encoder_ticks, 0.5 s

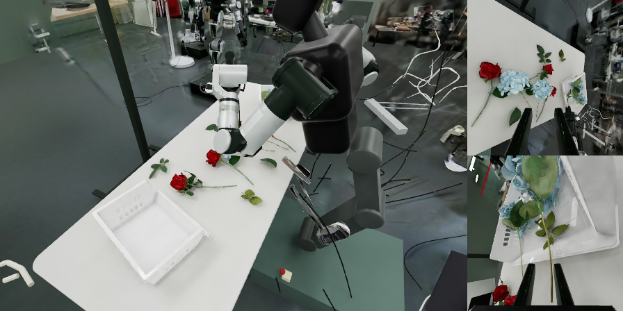R joints 20 -49 26 -80 -95 -41 -52, 144 -524 71, 74 -43 -52, -63 -19 -75, 27. L joints -49 27 -21 -126 45 93 16, 352 -4 348, 33 -54 -78, 11 -79 60, 32. Camera -157 845 880, 38 -65 -66, -87 -50 -1
2278,1491,2340,1134,965,1578,1458,27,1494,2352,1808,615,2558,3106,2229,32

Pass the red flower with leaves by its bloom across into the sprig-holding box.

2480,1383,2251,853,844,1538,1341,32,1494,2352,1808,615,2558,3106,2229,32
